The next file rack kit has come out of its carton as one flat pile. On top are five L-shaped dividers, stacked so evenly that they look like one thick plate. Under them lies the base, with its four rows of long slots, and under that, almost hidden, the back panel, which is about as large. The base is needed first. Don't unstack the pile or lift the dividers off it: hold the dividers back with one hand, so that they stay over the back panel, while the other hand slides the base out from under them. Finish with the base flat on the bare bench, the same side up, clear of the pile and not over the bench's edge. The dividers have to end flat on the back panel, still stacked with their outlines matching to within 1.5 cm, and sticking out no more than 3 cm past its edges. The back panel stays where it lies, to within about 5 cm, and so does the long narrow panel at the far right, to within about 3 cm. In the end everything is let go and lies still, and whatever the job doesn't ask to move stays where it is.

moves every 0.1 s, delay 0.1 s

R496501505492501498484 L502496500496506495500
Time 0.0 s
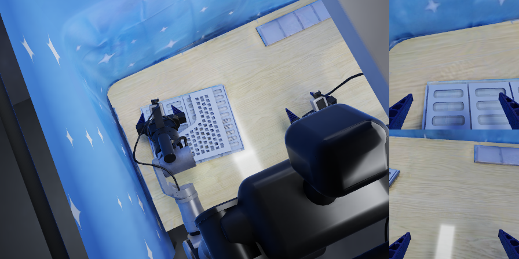C579 R589817338455556570584499555104e652758239 L466823332476560576596504528104e505784221

R492501510484503495484 L504493501492511490500
R486494515484503495475 L502489503491512491500
R483495512485503496483 L506492504489512492500e452486519
R481497508485503495476 L508495505487511493500e457485526
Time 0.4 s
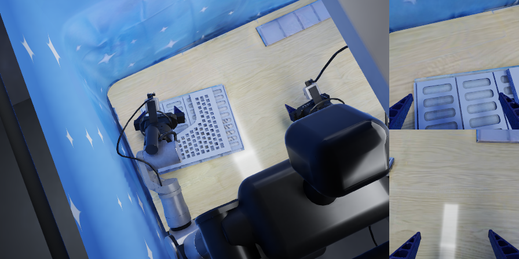C579 R585818341464576554587505550073e646771254 L469821332499573569599491511104e491781227

R480499505483503495483e479530571 L511497505486510494500
R477501501483503495475e480521573 L516499507484508494500
R476503498484502494483 L517501508483507496500
R471506491483502495476 L521503509482504499500
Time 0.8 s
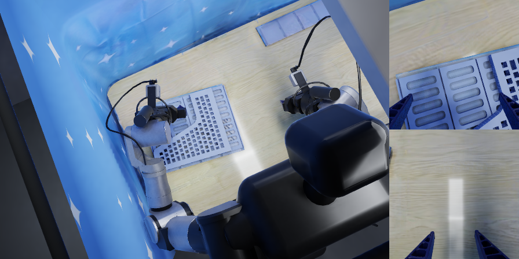C579 R577819340474590534590510543041e637780281 L475820334513586549599484502104e480776242

R469509488482503495483e502484585 L524506509481500500500
R472511487484502494482 L526507511483498501500
R475513488486501493489e486483556 L524509510485496503500e504485539
R479510489490501495494 L519507507489497503500e501486527
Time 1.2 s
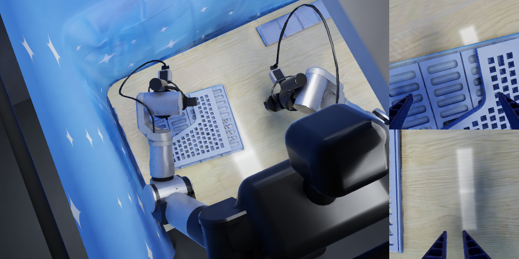C579 R564824333481598511593514535016e630778305 L486824338511596526599486510104e481771260

R481511489491501496500 L517509505490497503500
R476514481488502496500e475496515 L520512506489494503500
R476514482488502496500e475494516 L522511507490494503500
R477514483492501497500 L520512507490493503500e512483529
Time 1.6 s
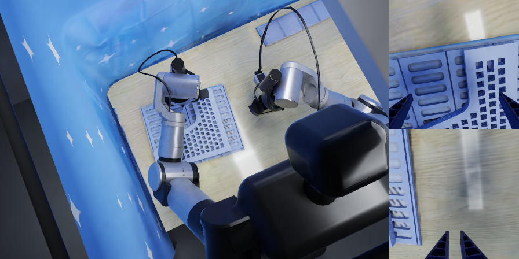C579 R555829326486599496594514530015e621776313 L493828341505599513598493519104e485766272

R478514483494501498500 L519513507490493502500e511481529
R480513483495500499500 L515512507492495503500
R486509489e493493512 L512508504494496502500
R489508490e498491515 L509507503497498501500
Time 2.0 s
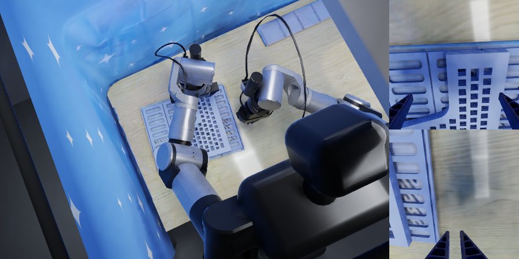C579 R546834319488599489595515528015e614775314 L501832343502600501596498528104e491760281

R493508492 L507507504e500493506
R493507490 L507507503e497493504
R493505493e497494509 L502505502
R495504494e498491513 L504504501
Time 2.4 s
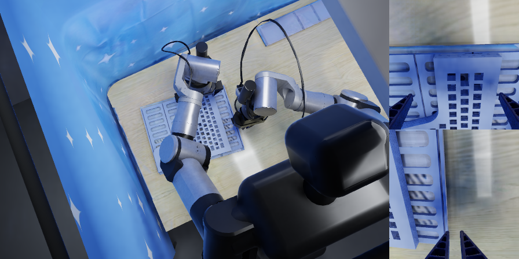C579 R543836316488599489595515528015e613774317 L503835344501600500596499528104e493758284

R497504498 L504504502
R497503496 L503503502
R496503496 L503503502e497495503
R496503496e498493510 L503502502e496494503
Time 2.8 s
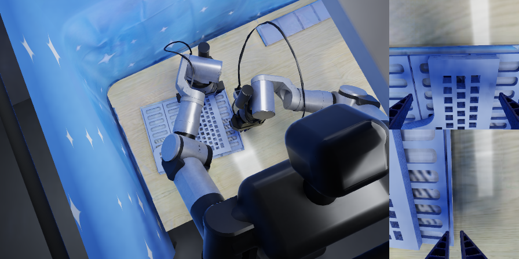C579 R542838314488599489595514529015e612772320 L506837345502600500596498529104e494757285

R497503497e498491512 L499502502
R499502501 L501502501
hold
hold
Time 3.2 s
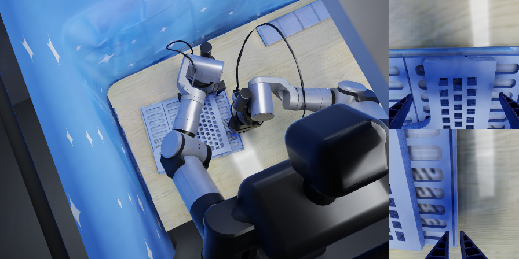C579 R541838314488599490595514529015e612770322 L506837345501600500596499528104e494756286

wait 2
R500504499 L502505502
R501508499 L503510504
R502509499 L502510503
R501505500 L500506501
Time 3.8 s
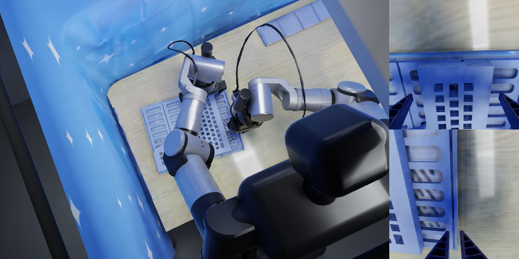C579 R541841313488599489595514529015e612770322 L507840346502600500596498528104e496756287

R501505500e500496505 L500505500
R500506500e500496505 L500506500
R502506502 L499506500
R501506501 L499505500e498496502
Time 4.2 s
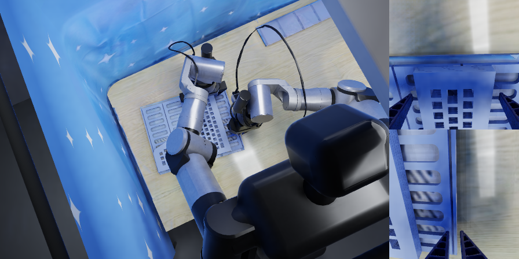C579 R541843313488599489595515529015e612770322 L507843346501600500596498529104e497755287

R501506501 L500505500e498495502
R501506500 L496505500
R500504500 L498503500
R500502500
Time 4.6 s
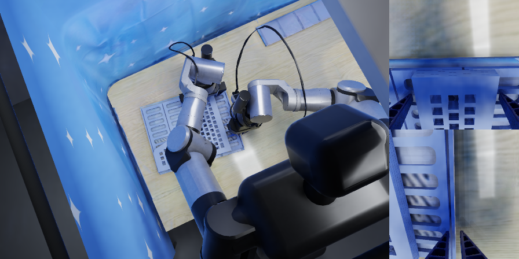C579 R541844313488599489595515529014e612770322 L507844346501600500596499529104e497755288

R501502500 L500500500500500500460
R501502500 L500500500500500500460
R501502500 L500500500500500500460
R501502500 L500500500500500500460
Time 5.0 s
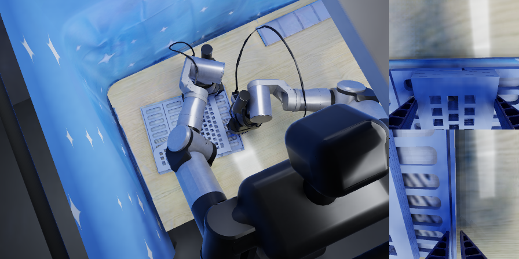C579 R541844313488599489595515529014e612770322 L507844347501600500596499529086e497754288

R501502500 L500500500500500500460
R501502500 L500500500500500500460
R501502500
R501502500
R501502500
R501502500
R501502500
R501502500
R501502500
R501502500
R501502500
R501502500
R501502500
R501502500
R501502500
R501502500500501499495
R501502500500501499495
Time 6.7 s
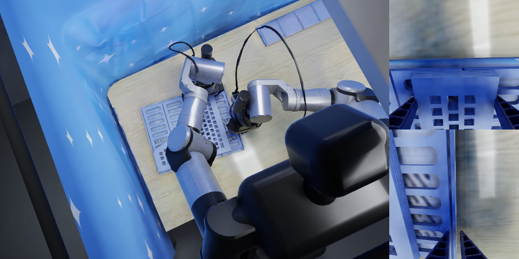C579 R541844313488599489595515528012e612770322 L507844347501600500596499529086e497754288

R502502500500500499493
R503502500500500499494
R503502501500500499495
R502501500
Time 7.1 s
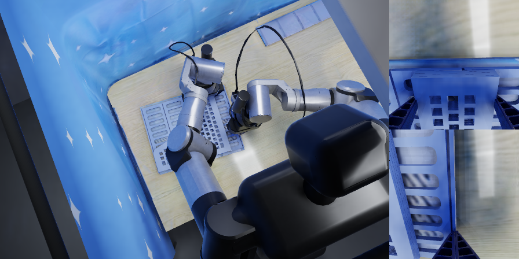C579 R541844313489599489595514528003e611770322 L507844347501600500596499529086e497754288

hold
hold
R502501500500500500504
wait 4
R503499500 L500499500
R505498501 L500498500
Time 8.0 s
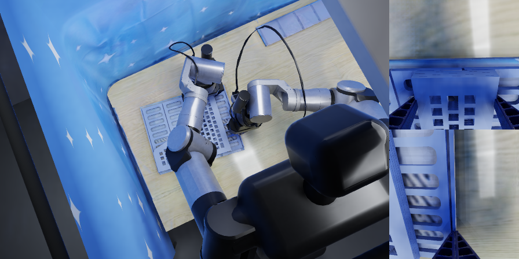C579 R541844313488599489595514528003e612770322 L507844347501600500596499528086e497754288

R508498502
R509498503
R510498503
R513498504
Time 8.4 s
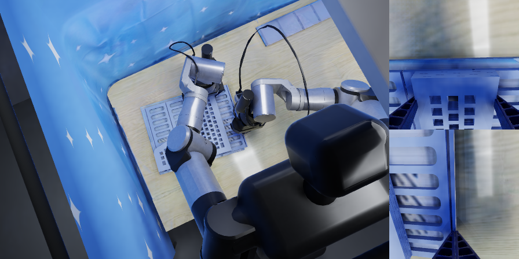C579 R546844314489599489595514528003e616769322 L507844347501600501596499528086e497754288

R516498505500500499500
R518498506
R519499506
R519499506501500500500 Le495496501
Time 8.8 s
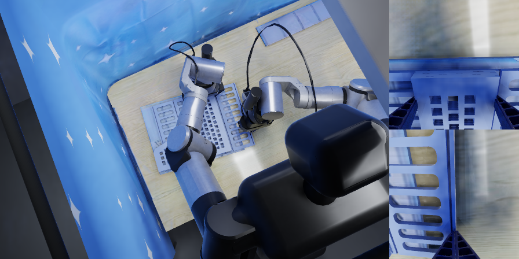C579 R553844316490599489595513528003e622769323 L507844347501600500596499528086e497754288

R519499505 Le494495501
R520499506501500499500 L498499502
R520499506
R519498505500500499504
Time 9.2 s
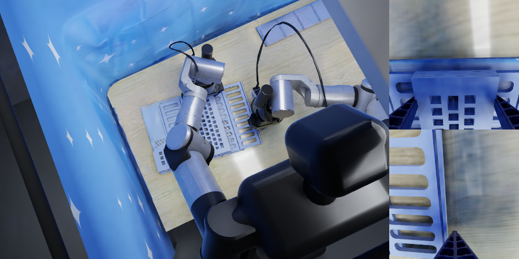C579 R563844318492599490595510528000e629767323 L507844347501600501596499528086e496753289

R517498505
R500500500
R500500500
R501499501
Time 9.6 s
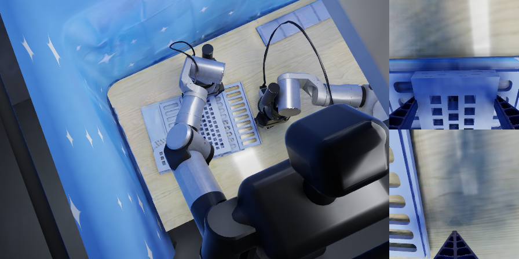C579 R566844319493599490595510528000e633766323 L507844346501600500596499528086e496753289

R501499502
R497498501
R497498501
R493493500500500501516
R490489499499500501516
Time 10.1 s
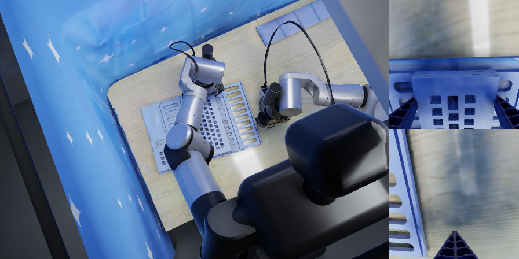C579 R567844319493599490595510528005e633766323 L507844347501600500596499528086e496753289

R486491498499500502510
R485495498
R487497498
R491498499
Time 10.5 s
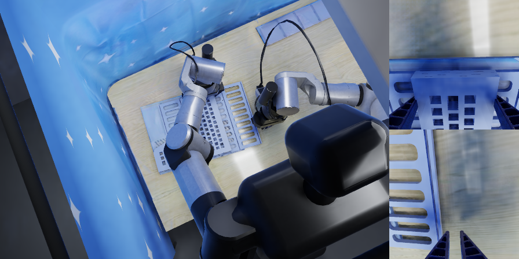C579 R561841318491599489595512528015e630766324 L507844347501600500596499528086e496753289

R495499500500499500500
R495500500
R494500499499500501500
R494500499e497497504
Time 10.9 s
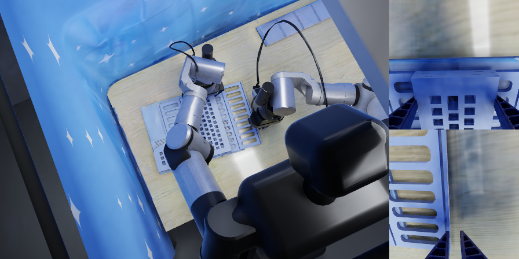C579 R559841317490599488595513529015e628766324 L507844347501600500596499528086e496753289

R494500500e497497505
R495500501
R496500500
R498500500
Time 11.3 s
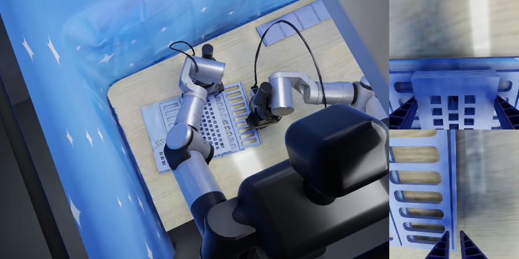C579 R557841317490599488595513528015e627766325 L507844347501600500596499528086e496753289

R499500500
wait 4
R501503500
R501505500
R502506500
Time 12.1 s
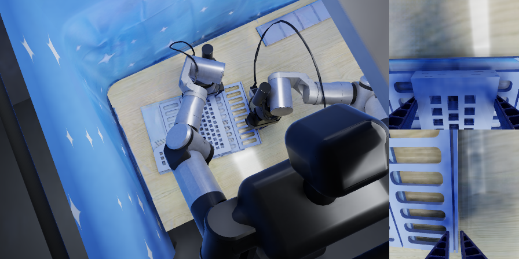C579 R557841317490599488595513528015e627766325 L507844347501600500596499528086e496753289

R502506500
R502505499500501501500
R501505499
R501505500
